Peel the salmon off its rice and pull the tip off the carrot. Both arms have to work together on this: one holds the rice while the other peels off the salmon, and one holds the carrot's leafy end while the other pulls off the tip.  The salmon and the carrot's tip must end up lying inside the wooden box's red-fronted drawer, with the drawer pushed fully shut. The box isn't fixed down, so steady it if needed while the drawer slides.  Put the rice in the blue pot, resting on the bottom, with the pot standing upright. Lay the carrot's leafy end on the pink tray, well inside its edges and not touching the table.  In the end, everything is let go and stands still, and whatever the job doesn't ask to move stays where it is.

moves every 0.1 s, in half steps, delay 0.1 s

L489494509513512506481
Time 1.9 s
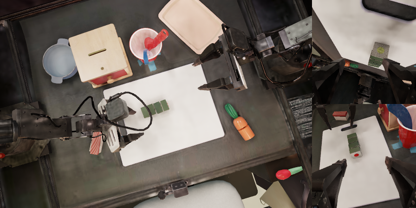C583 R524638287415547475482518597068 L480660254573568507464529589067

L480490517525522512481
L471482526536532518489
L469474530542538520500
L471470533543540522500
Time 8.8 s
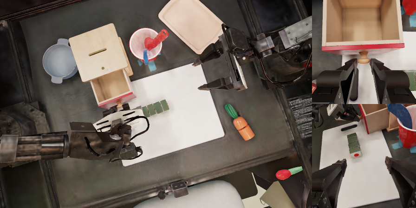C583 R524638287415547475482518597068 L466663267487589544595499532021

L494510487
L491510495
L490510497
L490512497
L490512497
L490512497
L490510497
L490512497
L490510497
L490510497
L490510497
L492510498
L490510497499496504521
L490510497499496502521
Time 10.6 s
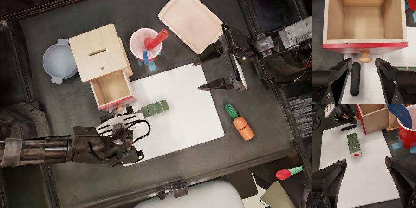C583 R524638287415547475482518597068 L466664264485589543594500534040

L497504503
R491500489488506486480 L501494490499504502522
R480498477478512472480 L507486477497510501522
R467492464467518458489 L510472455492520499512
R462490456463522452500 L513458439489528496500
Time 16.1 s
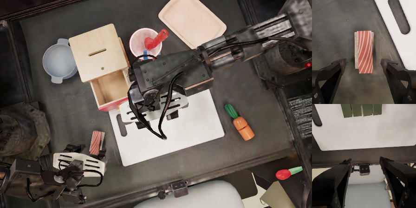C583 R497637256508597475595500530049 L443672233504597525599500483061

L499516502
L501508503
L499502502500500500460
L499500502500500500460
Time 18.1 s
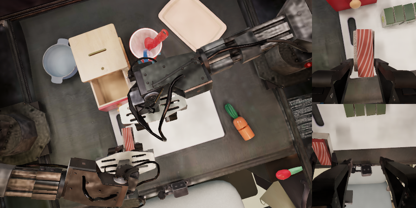C583 R496639255506596474595502530049 L478656237493597525598502517034

R498542487 L599486517499482496490
R502538488 L587484517500484494490
R501534492 L567486520498490493490
R502530494 L553486524498494493490
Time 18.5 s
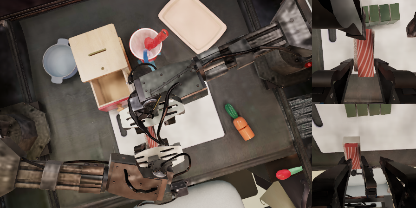C583 R495643253506596474595502530049 L493657239490596525596503526034

R503524497 L534482519498496493490
R503520497 L521482513499498496490
R503518497 L515478507
R504518499 L513478506498500493490
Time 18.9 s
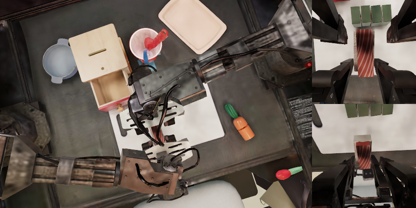C583 R495645252506596474595502530049 L497658241490596524596503529034

R503516499 L513478506498500493490
R503516499 L511478506498500493490
R503514499 L510476507500500494490
R503514499 L510478507500500494490
R503514499 L511476506498500493490
R503514499 L509478505498500493490
R503514499 L508478507498500493490
R503514499 L508478507
R503514499 L508478507
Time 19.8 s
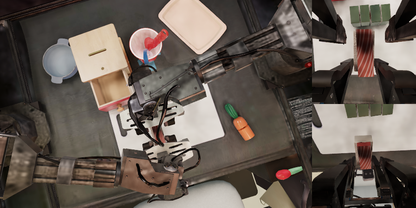C583 R495645252506597475595502530048 L498658241490596524596503528034

R503512499 L508478507
R502508501 L508476507
R502506501 L508476507
L506478506
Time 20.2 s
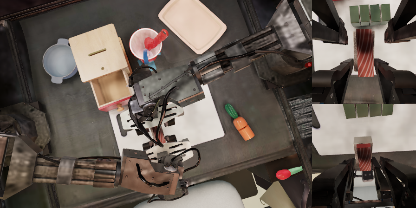C583 R496647252507597475595501530048 L498658241490597524596503528034

L508478507
L508478507
L508476507
L508476507
L506478506
L508478507
L508478507
R499510497500498500500 L508476507
R500520494500496500500 L508476507
R499530491 L508478507
R499534489500494500500 L508478507
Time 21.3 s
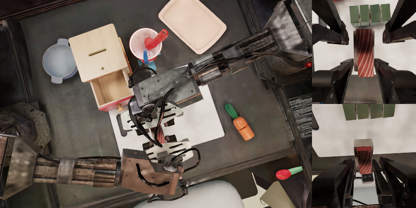C583 R495649252508597475595500531048 L498658241490597524596503528034

R499528489 L508478507
R501522492500496500500 L508476507
R501512496 L508476507
R501506498 L506478506
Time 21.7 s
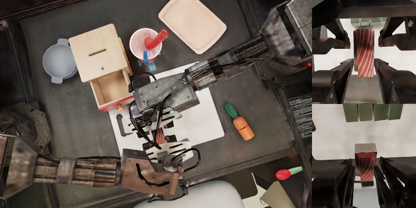C583 R495654250509597476594500533048 L498658241490597524596503528034

R501502498500498500460 L508476507
R500500500500498500460 L508478507
R501498498500498500465 L506478506
R503498499500498500466 L506478506
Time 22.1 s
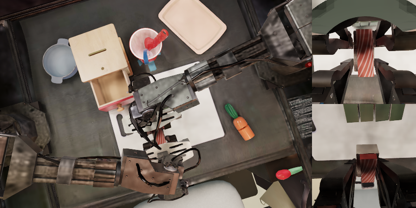C583 R495654250508597475594501534034 L498658241491597524596502528034

R502498501500498500466 L506478506
L506478506
R502490501 L506482506
R501480503 L507484504
R499470504 L506488500
R497460510 L506492496
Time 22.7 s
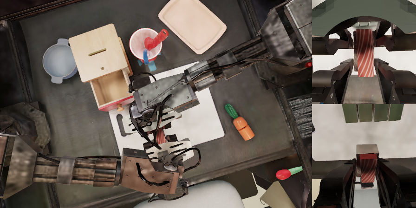C583 R496654251509597476594500534034 L498658242492597524596501528034

R491454514 L507494485
R487450521 L509500473
R484450524 L507502466
R480450529498502506490 L504506461
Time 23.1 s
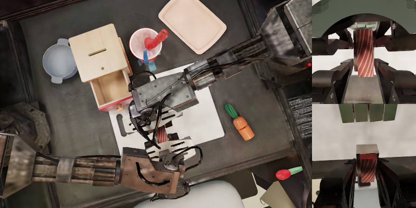C583 R497653251512597477593497536034 L500656243493597525595499530034

R475452532498504508490 L502506461
R474454534498504508490 L500510460
R475458532497504510468 L499510458495504503490
R479466527498504508477 L503500465
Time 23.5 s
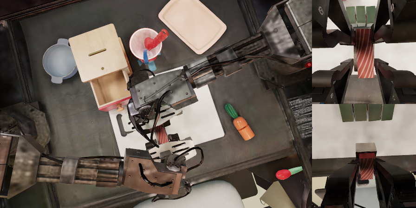C583 R496650253513596477593496536024 L500658241491596525595501530034

R481472519498504508477 L505490477
R500500500500500500477 L500500500500500500490
R500500500 L500500500
hold
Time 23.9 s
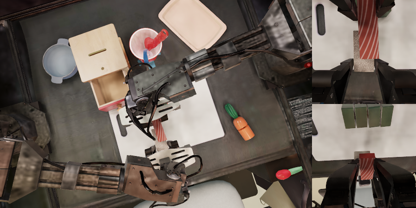C583 R495649256512596476594497535024 L499659237490597524596502528034

L500496500
L502494501
L502494501
R491494503503500503490 L472490495
R483488507508502507490 L442486490
R467478510515502513490 L406466480
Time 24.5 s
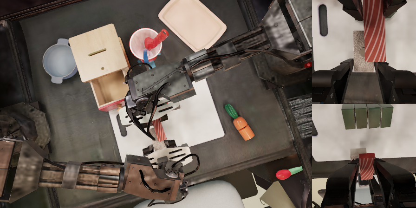C583 R494649256511597478594497535024 L496661238488596525596505529034

R458472512520502517490 L383458473498502493490
R450470518523502520490 L373458478498502493490
R446468525524502523490 L373464484
R445472533526502523490 L378468501
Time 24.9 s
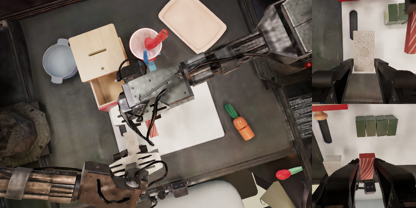C583 R488646259502599490594501534024 L475657234489596524596504529034

R445474539528504524490 L382474513
R447476542528504524490 L390476528
R448478544528504524490 L397480540497496497490
R448478544527504526490 L404484555492492493490
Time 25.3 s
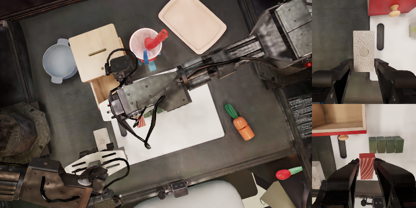C583 R479643266490599506594507534024 L454652237490597524596503529034

R448478544526502525490 L410488570489488490490
R450476543524502523490 L419490587487486489490
R451476541524502523490 L424492598489484490490
R454478538522504522490 L433496611488484492490
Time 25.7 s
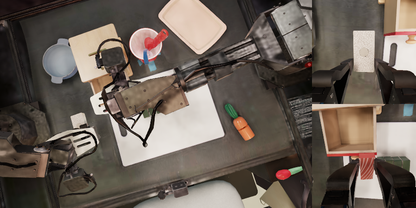C583 R472641274479595522593513535024 L439650249494598517594499534034

R457482536519502519490 L438498621488484492490
R460484531517502518490 L441500626486482491490
R462488532515502518490 L442500628486482491490
R466490529512502514490 L446500623488482492490
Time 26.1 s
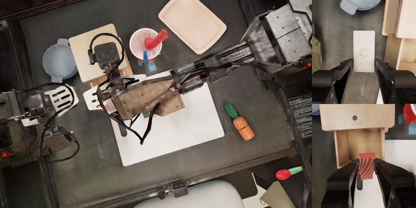C583 R466640280471590533592517536024 L428648271499600510591497541034

R469494526509502511490 L450500616488482492490
R471496524505504510490 L460502605490486493490
R473498525502504507490 L469504597490488491490
R477502524501504504490 L477514579494490492490
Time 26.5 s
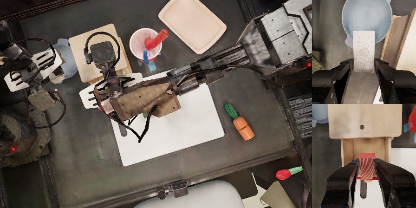C583 R462641282467587537591519537024 L418649291502600503587497549034

R481498519 L482522568496492494490
R486492512 L491528548497494497490
R489490509 L495530534
R491486508 L499518523
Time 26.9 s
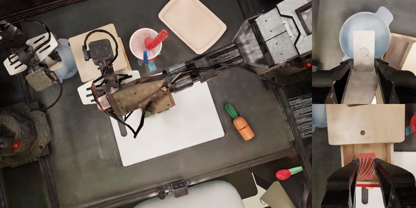C583 R461643284467587538591519536024 L414653301504600500585496552034

R491486508 L500508513
R492486506 L500504506
R492486506 L501502504
R491486508 L501502504
R493488508 L501502504
R493488508 L503500505
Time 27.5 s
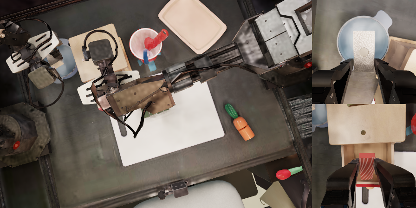C583 R460643284467587537591519536024 L414655303505600501585496553034

R493486508 L501500504
R493486508 L501498504
R493486508 L503498505
R493486508 L503498505
R493486508 L503498505
R494488506 L503498505
R494488504 L503498505
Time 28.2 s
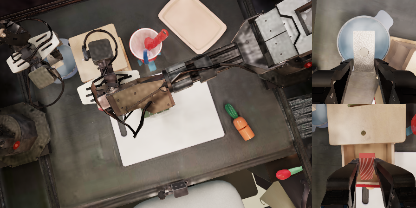C583 R460643284467587538591519536024 L414655302505600500585496553034

R495488503 L503496505
R497492501 L501496504
R499494497
R501494498
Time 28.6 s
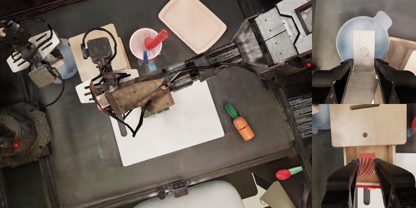C583 R459642285466586538591520536024 L414655303505600500585496553034

R500496500
R500496500
R500496500
R500496500
R500496500
R500496500
R500496500
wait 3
R498520499 L501512498
R496540499 L501524498
R494562500 L501536496
R496582501 L496544492
R495590503496498492490 L495546488
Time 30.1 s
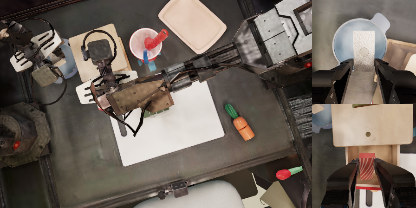C583 R458646284464586537590523536024 L415658305506600502585494553034

R497588501489498490490 L495546488
R497582503479496487490 L495546488
R496580505473494485490 L495544488
R496570505475494486490 L495538488
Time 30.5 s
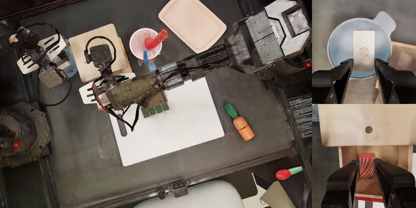C583 R456656284466590528590523536024 L415664305506600502585494553034

R499560504477496486490 L496532486
R504544499487498489514 L496522486497502501514
R504528495494500494509 L494516486497502501508
R502520492497500497506 L494512486495502503506
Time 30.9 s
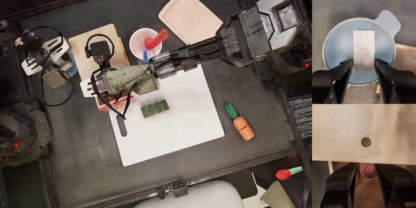C583 R455663286470594518591522536029 L415668305506600502585494553039

R502518494 L494510486
R502518494 L495508488
R504518495 L495506490
R504518495 L495508488
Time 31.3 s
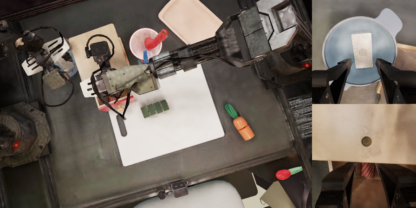C583 R455663285470594517591522536032 L415669304506600502585494552042

R503518497 L495506490
R503518497 L495506490
R503518497 L495506490
R505518497 L497506491
R503518497 L495506490
R503518497 L497506491
R505518497 L497506491
R503518497 L497506491
R503518497 L497506491
R503518497 L497506491
R503518497 L496506492
R505518497 L497504495
R503512497
R501508496
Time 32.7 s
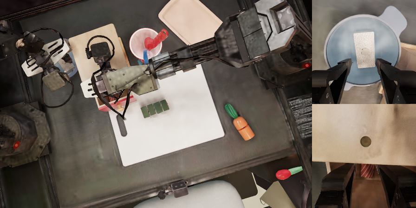C583 R455664285471594517591522535032 L415669303505600501585495552042

R501508496
R503508497
R503506497
R503506497
R501504496
R501504496
R503506499
R503506499
R503506497
R501504498
hold
R503506499
R503504499
R509478499517504506500 L500468500
R514454496534508511500 L498438499
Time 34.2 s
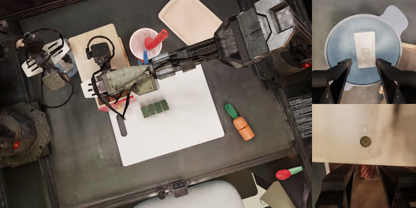C583 R455664286471594518591522535032 L414669303505600500585496552042

R524422483531504508500 L501406503
R530392472522498505500 L505390504
R550394468503496497531 L522410471506500500500
R569404468490494491531 L541434438508502501500
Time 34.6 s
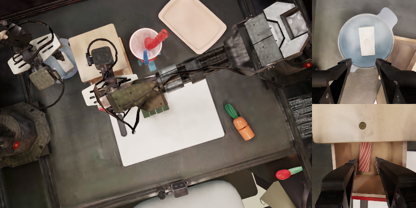C583 R460654283469589532591518537038 L414656301504600499585497552042

R604444464482490486519 L561460402510508501500
R632482461480490483500 L564476380510512503500
R646504457479490481500 L565484370509512505500
R651512456479488481500 L564488367509512505500
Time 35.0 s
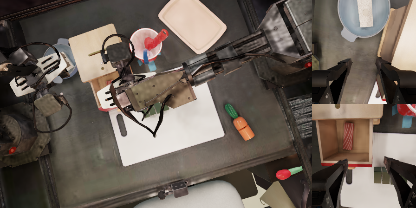C583 R477645278476594522591514539063 L425648283503600504587496550042

R653516457479488481500 L568486373509512505500
R651518461479490481500 L572486380509512505500
R654520459481490479500 L584480395510512503500
R653520461481488479500 L595478402510510503500
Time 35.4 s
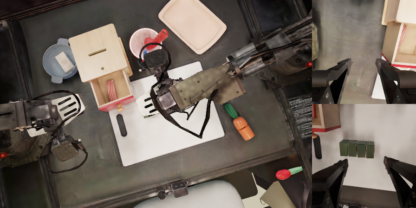C583 R502646271485599508590510543063 L436647260498600508590498544042

R653522461480488479500 L605476414510510503522
R653524461480490479500 L613474423510510503522
R655524462480490477500 L625470437508508501512
R655524462482488477500 L630468447508508501500
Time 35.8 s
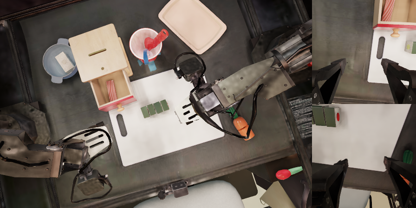C583 R528648264495600495587506548063 L453644244495599514593499538063

R650526466484490478500 L634468463508508501500
R643526468483490480500 L638466471508508501500
R624536473485492481500 L629466483506506500500
R610546479486492479500 L621466491507506498500
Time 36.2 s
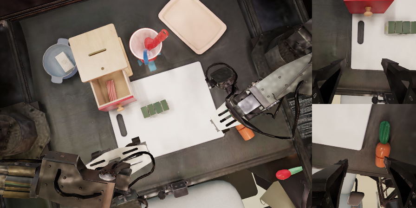C583 R551650257506598483585504553063 L475641238492598519594501533063

R580560486492494485500 L602466495505506497500
R555570492499498489500 L591468498505504497500
R534568498502500492500 L572470498503504497500
R523564505504500493500 L559472500
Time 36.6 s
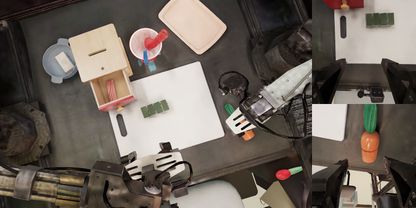C583 R563658254511597477583503556063 L492639236490597523595502530063

R517546507504500493500 L537476502
R515530507504500493500 L520478502500500494500
R517522507504500493500 L511480504
R515520507504500493500 L511478506500500494500
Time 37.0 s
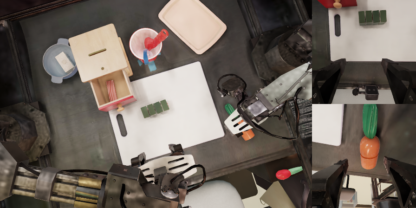C583 R563662254512597477583504556063 L497638236490597524596503529063

R516518509504500493500 L509478505500500494500
R516518509504500493500 L509480505500500494500
R514518509506500494500 L509478505500500494500
R514518509506500494500 L510480503498500493500
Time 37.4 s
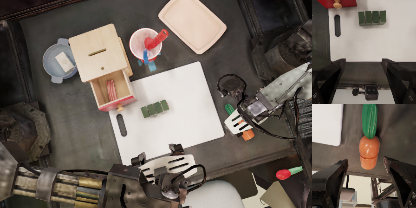C583 R563663254512596477583503556063 L497638236490597524596503529063

R514518509504500493500 L510480503498500493500
R515518507504500493500 L509480505500500494500
R515518507504502493500 L507480504500500494500
R514516509506502494500 L507480504500500494500
R514518509506500494500 L510480503498500493500
R515518507504500493500 L508480502498500493500
R515518507504500493500 L507480504500500494500
R515516507504500493500 L507480504500500494500
R516534509504500493500 L507480504500500494500
R518552510506500496500 L507480504500500494500
R520566511506500494500 L507480504500500494500
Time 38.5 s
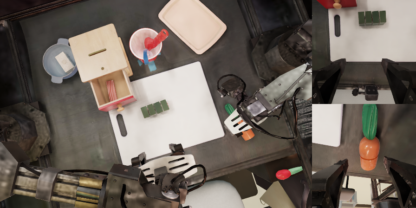C583 R563664254512596477583504556063 L497638236490597524596503529063

R524570512504500493500 L508480502498500493500
R522562511504500493500 L508480502498500493500
R522552511504500493500 L507480504500500494500
R520536511506500494500 L505480504
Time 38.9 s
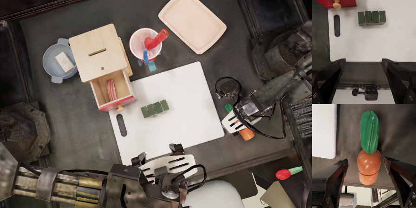C583 R564673254512596476583504556063 L497638236490597524596502529063

R518524510506502494500 L507480504
R520520511504500493460 L506480502
R517518512504502493460 L506480502
R517518512506500494460 L508480502498500493500
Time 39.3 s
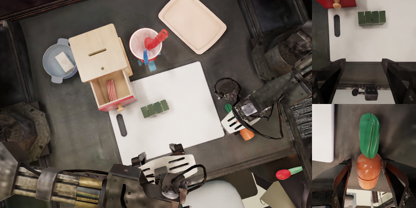C583 R565674254512596476582504556044 L497638236490597524596502529063

R517516512506500494463 L507480504498500493500
R517516512506502494463 L507480504
R517516512506502494463 L507478504
R513488511504504493490 L505478504
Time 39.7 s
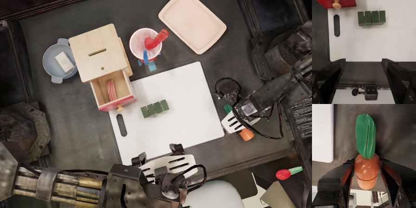C583 R565674254512596476583504556038 L497638236490597524596502529063

R510458509504506493490 L506480502
R490426505504510495490 L505478504
R469410498503512497490 L505480504
R435424498503514497490 L505478504
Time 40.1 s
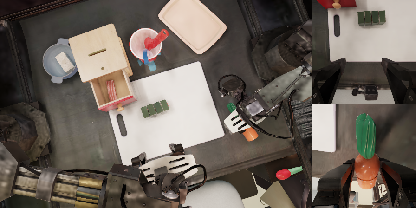C583 R564665254512597477585502553038 L497638236490597524596502529063

R413444497503516497490 L505478504
R384472496503518497490 L505478504
R368492493504516495490 L505478504
R357504494502516494490 L508486507
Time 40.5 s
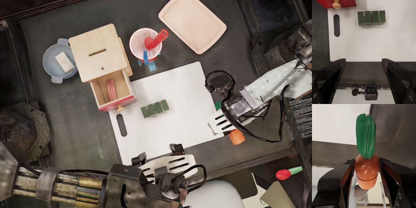C583 R547654253509597476589503546038 L497638236490597524596502529063

R355506493502516494490 L508496507
R361508493501514496490 L509510511
R370506494501514496490 L508522515
R385506492501512496490 L507528517
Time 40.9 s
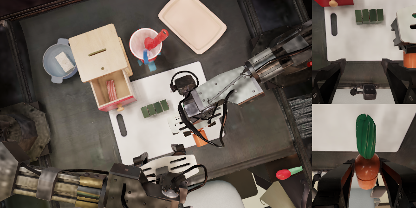C583 R521653251508597476593502538038 L498639236493597524596500528063

R397506494501512496490 L507530517
R414506493501510496490 L506528514
R426504495501508498490 L504528514
R445504495501506498490 L503522511
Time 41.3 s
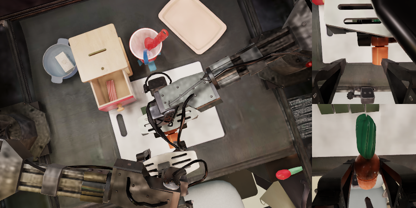C583 R504653250507597476594501533038 L500643237494597523596499528063

R458504495 L501520511
R475504494 L499514508
R490506499 L499510510
R498506499 L499506510
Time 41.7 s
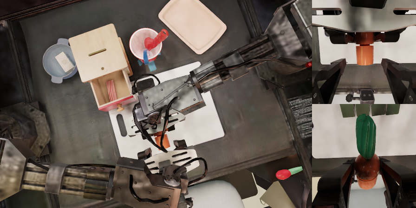C583 R497653249507597476595501532038 L500645238494597523596499528063

R500504500 L499506508
R500504500 L499504508
R500506500 L499506508
R500506500 L499504508
L499504508
